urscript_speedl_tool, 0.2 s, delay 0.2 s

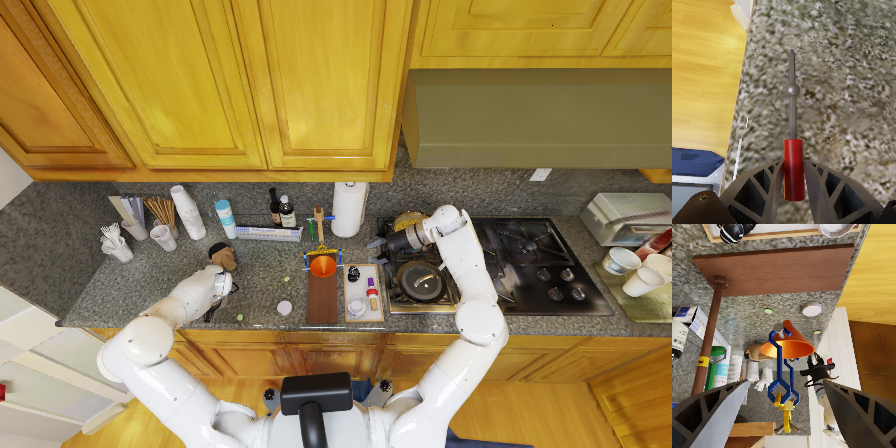R 106 824 611, -80 59 5, -7 -1 -100, 52. L -504 1054 524, -39 90 19, -4 -22 97, 13. Camera 1111, -1 74 68, 100 1 0

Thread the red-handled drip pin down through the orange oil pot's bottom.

speedl(in_tool([0.000, 0.000, 0.000, 0.00, 0.00, 0.00]), a=5) # right
rq_move(85) # right
speedl(in_tool([-0.126, 0.054, -0.232, -0.15, -0.57, -0.62]), a=5) # left
rq_move(255) # left
